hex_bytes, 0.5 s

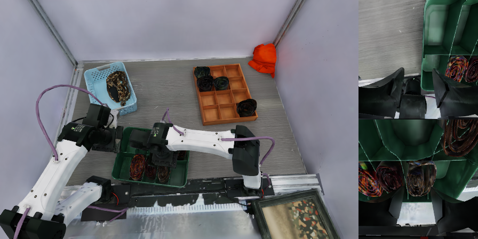R -57 771 190, 2 100 8, 99 -1 -13, 55. L -266 744 255, 4 95 32, 99 -1 -11, 54. Camera 873, 1 89 46, 100 -1 0

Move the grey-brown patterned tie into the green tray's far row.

8158168627E37FD7F05BC8008008008008008005EC
